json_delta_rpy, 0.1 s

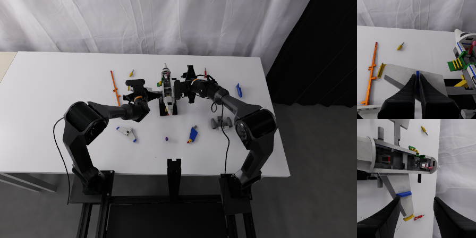R 424 -60 176, 65 38 -66, 69 7 72, 53. L 413 139 128, 86 11 -50, 13 -99 0, 5. Camera -191 -29 918, 49 -1 -87, 2 -100 2

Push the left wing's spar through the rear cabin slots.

{"left": {"position": {"x": -0.5, "y": 1.8, "z": -0.2}, "grip": 0.00}}
